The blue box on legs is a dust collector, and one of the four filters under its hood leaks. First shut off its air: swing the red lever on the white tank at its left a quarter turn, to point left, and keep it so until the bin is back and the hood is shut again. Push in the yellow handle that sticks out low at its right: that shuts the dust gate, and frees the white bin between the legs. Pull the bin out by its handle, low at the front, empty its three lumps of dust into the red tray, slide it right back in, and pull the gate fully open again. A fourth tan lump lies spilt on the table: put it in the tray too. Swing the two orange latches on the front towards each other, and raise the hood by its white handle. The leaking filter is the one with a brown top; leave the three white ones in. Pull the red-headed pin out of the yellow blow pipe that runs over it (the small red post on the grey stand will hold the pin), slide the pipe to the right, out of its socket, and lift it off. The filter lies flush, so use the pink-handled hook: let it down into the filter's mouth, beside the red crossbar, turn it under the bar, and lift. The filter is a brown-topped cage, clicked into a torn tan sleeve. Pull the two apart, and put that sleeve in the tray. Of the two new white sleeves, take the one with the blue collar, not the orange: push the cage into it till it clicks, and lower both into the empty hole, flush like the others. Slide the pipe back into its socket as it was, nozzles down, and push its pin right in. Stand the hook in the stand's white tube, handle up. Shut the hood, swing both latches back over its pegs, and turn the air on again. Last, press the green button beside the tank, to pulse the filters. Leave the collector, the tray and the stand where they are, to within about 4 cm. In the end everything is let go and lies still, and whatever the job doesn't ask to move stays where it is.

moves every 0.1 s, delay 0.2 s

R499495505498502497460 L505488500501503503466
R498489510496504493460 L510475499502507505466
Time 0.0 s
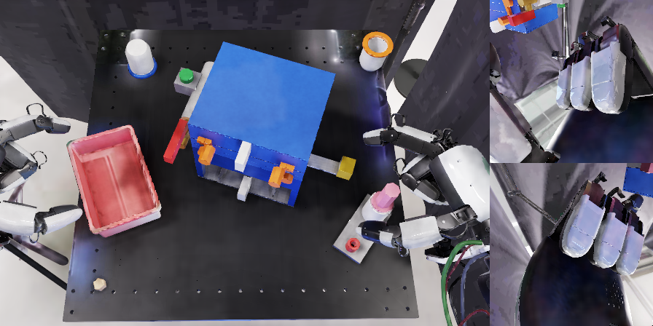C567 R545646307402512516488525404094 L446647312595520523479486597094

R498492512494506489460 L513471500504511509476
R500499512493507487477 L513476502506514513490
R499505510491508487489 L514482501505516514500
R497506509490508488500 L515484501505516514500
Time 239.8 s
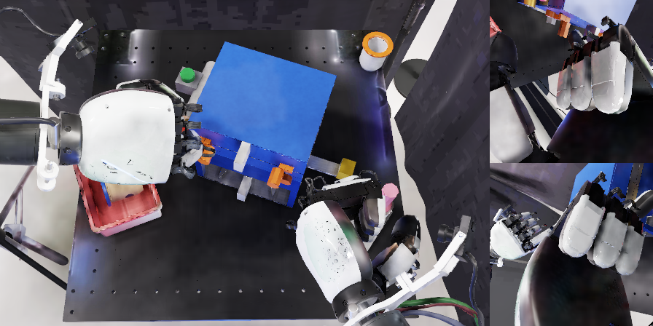C567 R543636298546571554576500435054 L478629317512596526599488500062

L496492518484494501500
L496495519484494501500
L497500518484494500500
L498503517483493500500
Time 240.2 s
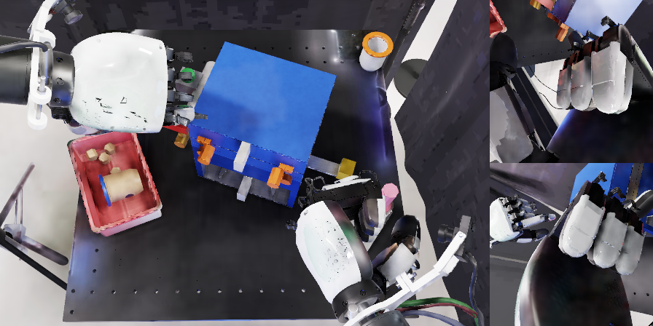C567 R543636298546571554576500435054 L475626324510600501598490515062

L498505515483494500500
L499505513486495500500
L500505510489496500500
L501504505494498501500
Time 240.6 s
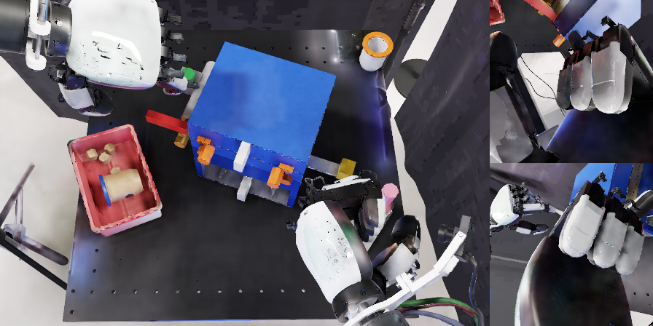C567 R543636298546571554576500435054 L473626329511598483596493525062

L502503504494499501500
L501504504493498500500
L500505506492498500500
L499505507492497500500
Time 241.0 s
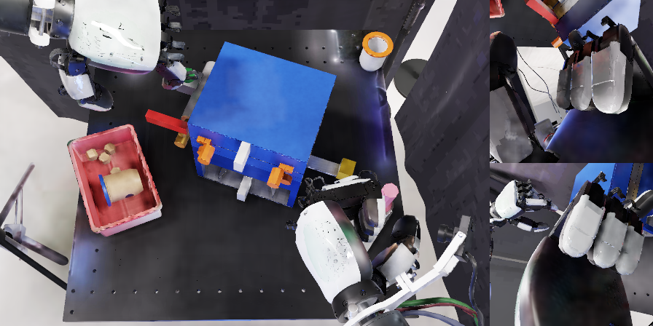C567 R543636298546571554576500435054 L472628331512596474595497530062

L500504506493498501500
L502502503496499501500
L503501500
L502501499
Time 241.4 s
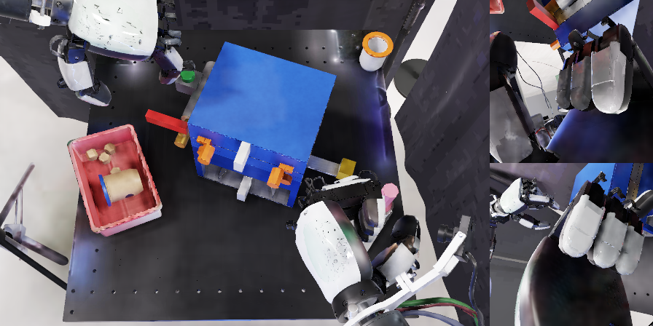C567 R543636298546571554576500435054 L471629334513593465594500534062

hold
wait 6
L494513499500498504496
L486526499501495507500
L483530499501495509500
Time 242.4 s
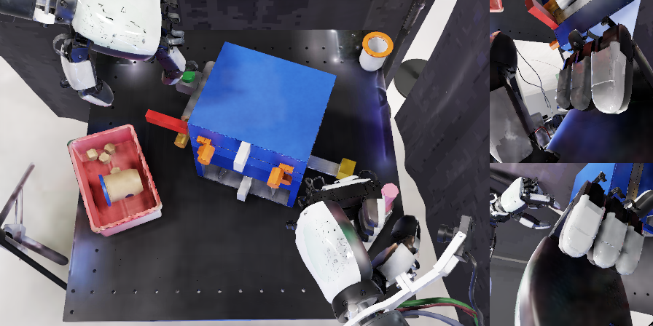C567 R543636298546571554576500435054 L471630334512593464594501534062

L487528497500497505500
L493527497
L493518486
L489507476
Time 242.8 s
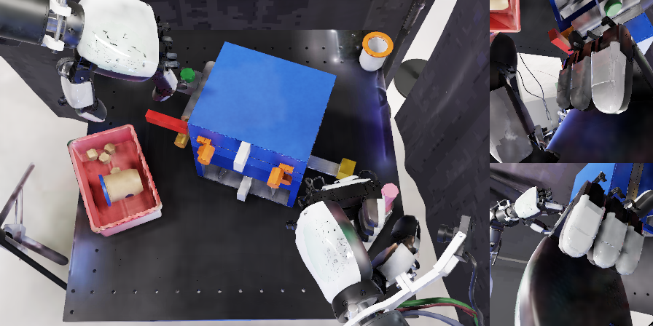C567 R543636298546571554576500435054 L467641333506594465592508538062

L491500471
L495498470
L505499471
L512500471
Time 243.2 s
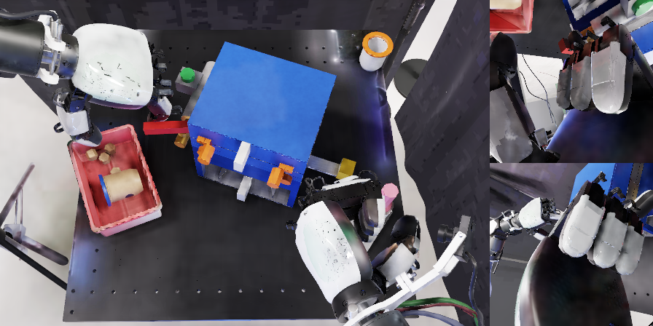C567 R543636298546571554576500435054 L465644326506594466592508539062

L509497480
L506494488
L497486497
L492479502
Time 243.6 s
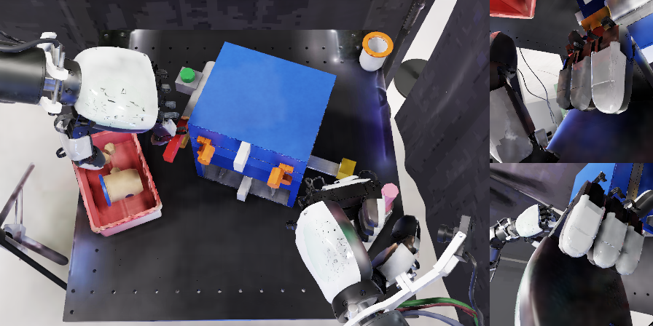C567 R543636298546571554576500435054 L467643319506594466591508541062

L498479518
L505484532
L512489532
L518492531
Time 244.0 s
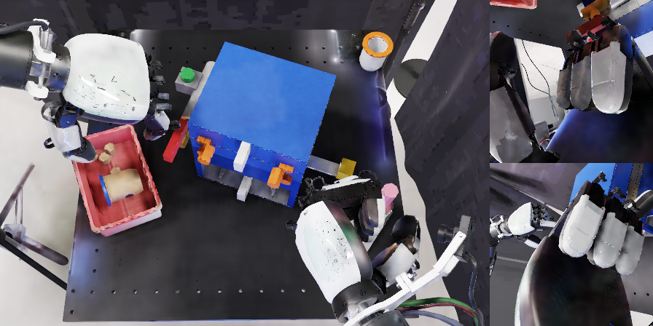C567 R543636298546571554576500435054 L466638321505593464592510539062

L519494533
L518495534501501499500
L517497530
L515498525
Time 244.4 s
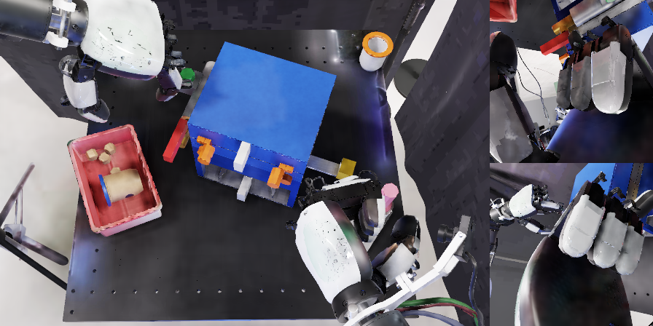C567 R543636298546571554576500435054 L470636333505593465591510539062

L513499521
L511499516
L509503510
L506507506
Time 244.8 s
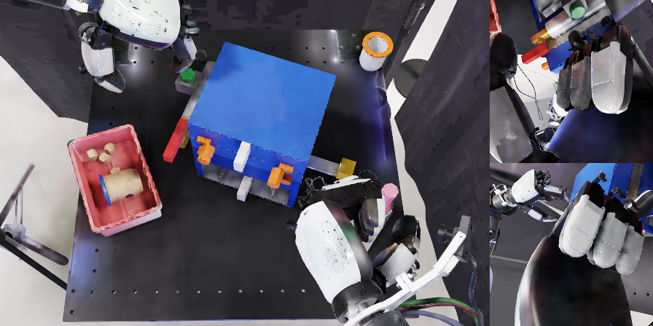C567 R543636298546571554576500435054 L474635344506594466592508539062

L504509504
L502508503
L502507503
L502507503
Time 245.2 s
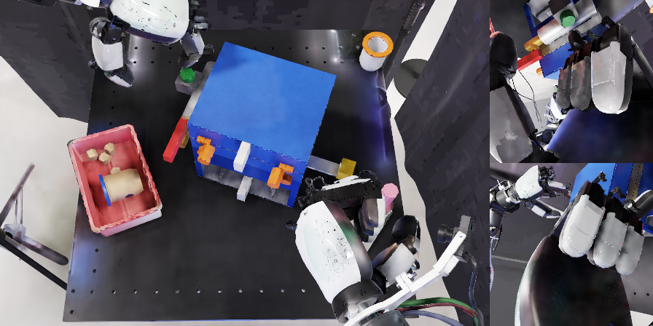C567 R543636298546571554576500435054 L475637345506594466592508539062

L502507503
L501504501
hold
hold
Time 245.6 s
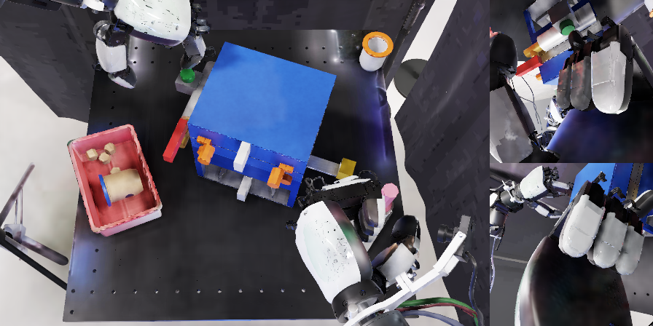C567 R543636298546571554576500435054 L476640347506594466592508539062

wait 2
L500502501
L500505501
L500507500
L500508500
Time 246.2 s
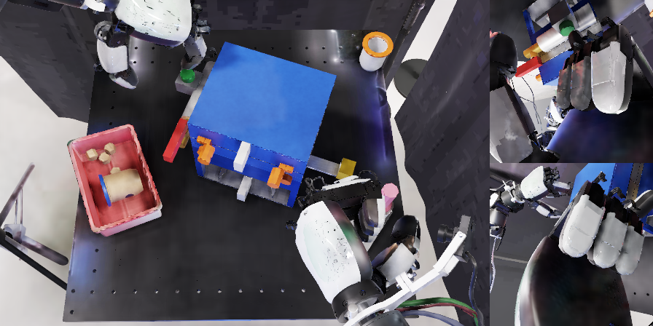C567 R543636298546571554576500435054 L476640347507594466592508539062

L500508500
L500510500
L500510500
L501511500
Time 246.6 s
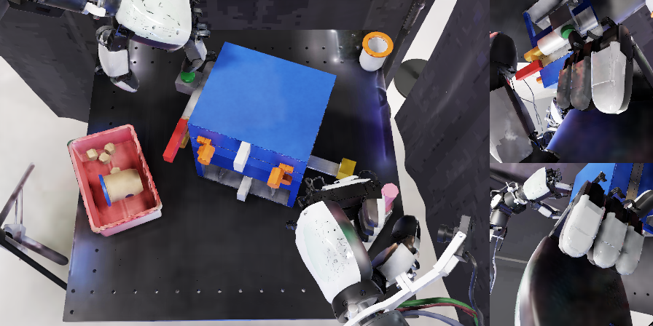C567 R543636298546571554576500435054 L476642346508594465592507539062

L500510500
L500509500
L500500500500500500500
hold
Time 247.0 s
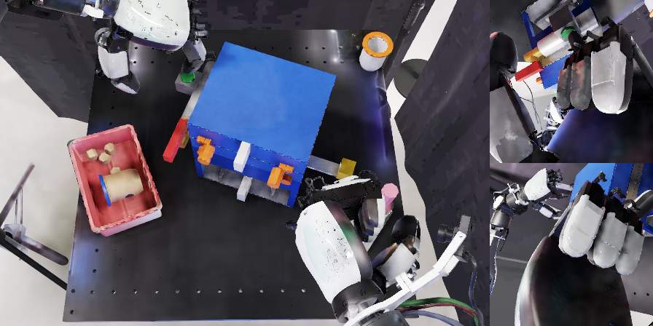C567 R543636298546571554576500435054 L476643346510593465592505539061

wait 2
L499489500
L499477499
L492469496
L487466492
L476469488
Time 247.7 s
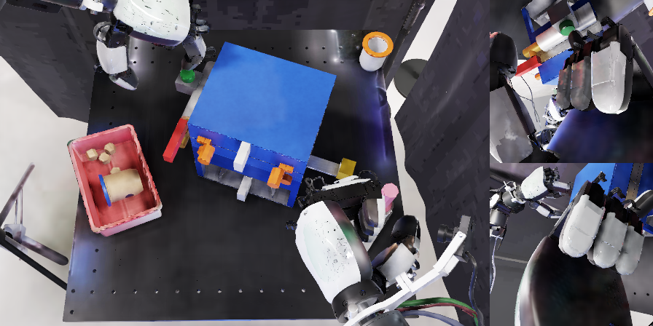C567 R543636298546571554576500435054 L476639346508593464592507539061

L471478487
L471484487
L480490492
L485491493
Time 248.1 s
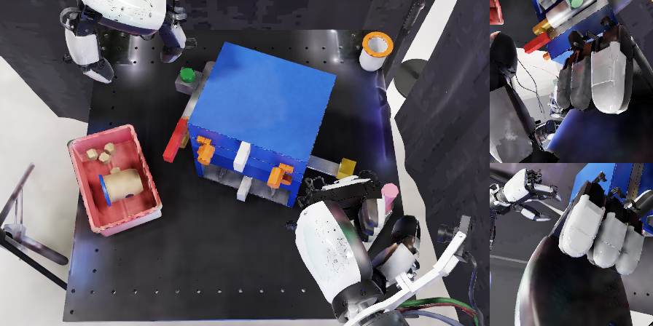C567 R543636298546571554576500435054 L469629342508593465592507538061

L487492493
L488491493
L489492494
L490493495
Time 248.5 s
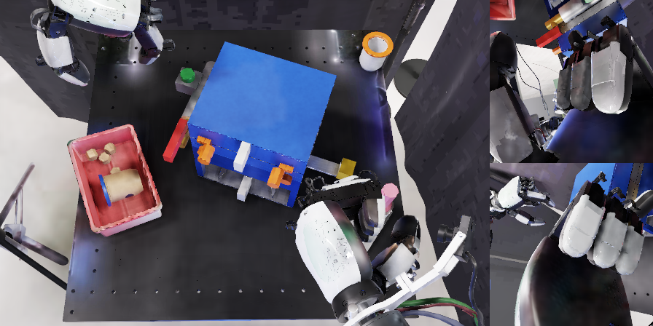C567 R543636298546571554576500435054 L464626339508593465592507539061

L492494495
L492494496
L493495496
L493494496
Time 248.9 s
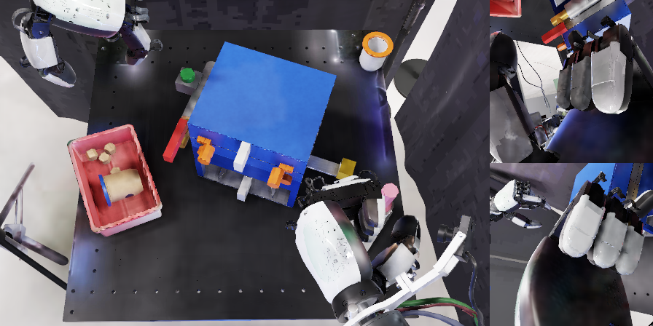C567 R543636298546571554576500435055 L461624337508593465592506539061

L495496497
L497497498
L498498499
L499498499
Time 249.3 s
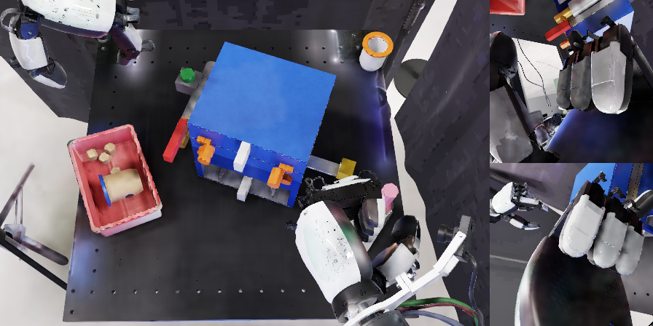C567 R543636298546571554576500435055 L459623336508593465592506539061

L500498500
L499498500
hold
hold
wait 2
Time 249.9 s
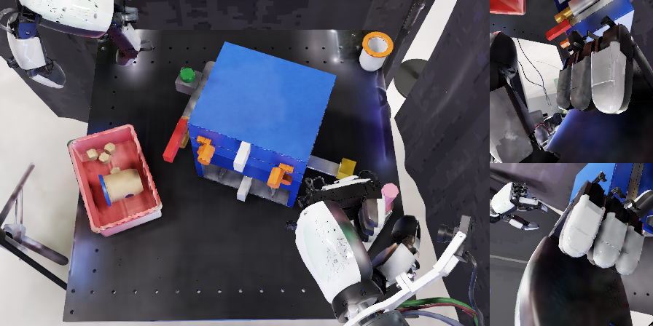C567 R543636298546571554576500435055 L459623336509593465592506539061

hold
hold
hold
hold
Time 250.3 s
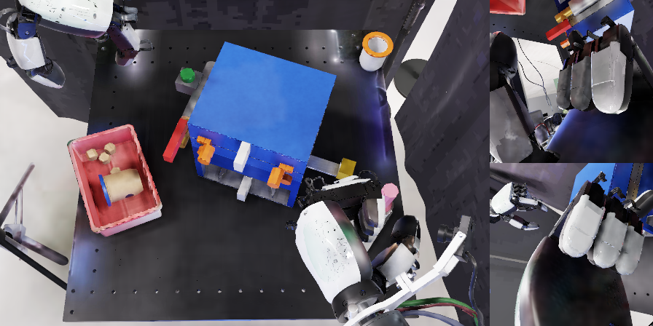C567 R543636298546571554576500435055 L459622336509593465592506539061

hold
hold
hold
hold
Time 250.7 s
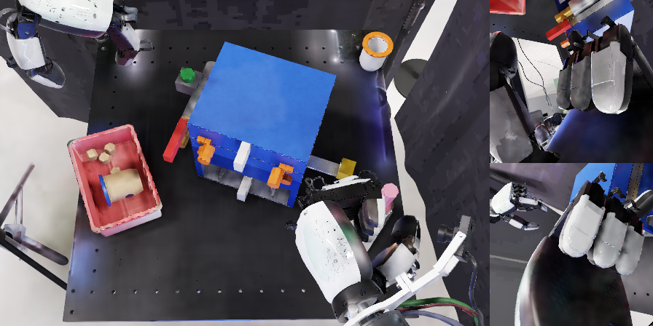C567 R543636298546571554576500435055 L459622336509593465592506539061

hold
hold
hold
hold
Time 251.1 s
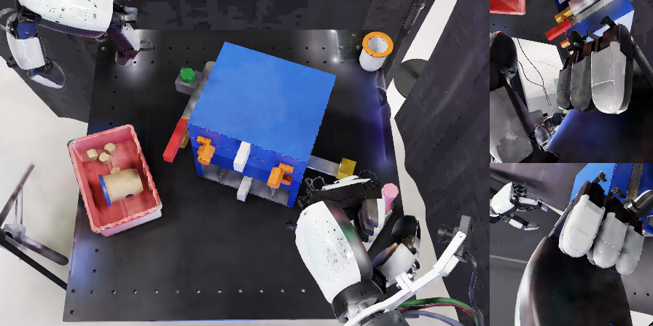C567 R543636298546571554576500435055 L459622336509593465592506539061

done
